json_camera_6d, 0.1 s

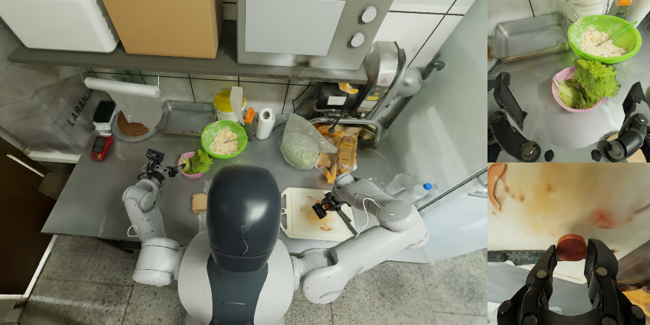R 435 224 1168, -1 52 86, -44 -77 46, 35. L -331 -15 1068, 33 -64 69, 94 31 -15, 121. Camera 1167, 1 -51 -86
{"right": {"position": [0.435, 0.224, 1.168], "rotation": [-0.897, 0.372, -0.238, -0.442, -0.771, 0.459], "gripper": 0.035}, "left": {"position": [-0.331, -0.015, 1.068], "rotation": [0.117, -0.699, -0.705, 0.937, 0.313, -0.155], "gripper": 0.121}}

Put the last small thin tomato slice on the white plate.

{"right": {"position": [0.398, 0.211, 1.168], "rotation": [-0.916, 0.339, -0.215, -0.401, -0.786, 0.470], "gripper": 0.033}, "left": {"position": [-0.331, -0.015, 1.068], "rotation": [0.117, -0.699, -0.705, 0.937, 0.313, -0.155], "gripper": 0.121}}
